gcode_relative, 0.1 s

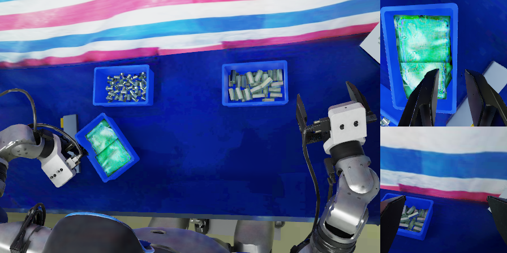R 298 -262 205, 92 27 -29, 27 -96 -5, 82. L 174 269 93, -16 -25 -95, -61 79 -11, 25. Camera 160 -190 885, 11 24 -96, 4 -97 -24

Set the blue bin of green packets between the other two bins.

T2 G91 G1 X0.0 Y0.0 Z0.0 A0.1 B0.0 C-0.1 S25.9
